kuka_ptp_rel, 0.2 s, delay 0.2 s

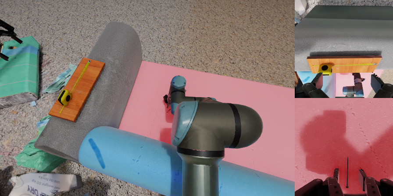R joints 100 -18 73 -145 -90 -136, 686 -36 21, -1 0 -100, -54 -84 1, 39. L joints 122 -55 61 -73 -121 130, 542 636 534, -1 -62 -79, 100 0 -1, 87. Camera 196 6 1024, 46 11 -88, 24 -97 0

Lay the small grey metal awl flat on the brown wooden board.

R: PTP_REL {A1 0.03, A2 0.25, A3 -0.17, A4 -0.07, A5 0.00, A6 0.03}
R: GRIP(39.6)
L: GRIP(87.2)
